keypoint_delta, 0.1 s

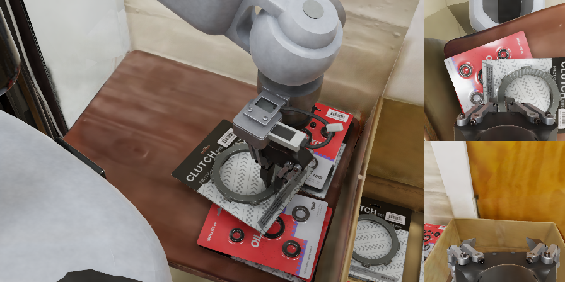R 422 408 222, 21 57 79, 97 0 -26, 90. L 94 659 412, 0 100 0, -79 0 61, 13. Camera 731, 0 80 60, 100 0 0

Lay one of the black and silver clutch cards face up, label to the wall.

L487501513509500494487500508
